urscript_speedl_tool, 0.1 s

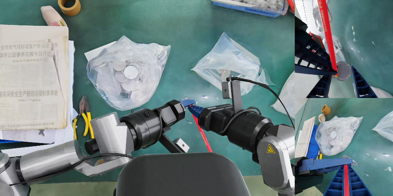R 124 987 168, -62 66 42, 78 59 23, 7. L 109 1006 180, 71 59 39, -52 81 -28, 41. Camera 1117, 0 98 20, 100 0 0

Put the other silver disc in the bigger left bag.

speedl(in_tool([-0.002, 0.015, -0.011, 0.00, 0.00, 0.00]), a=5) # right
rq_move(255) # right
speedl(in_tool([0.000, 0.000, 0.000, 0.00, 0.00, 0.00]), a=5) # left
rq_move(180) # left
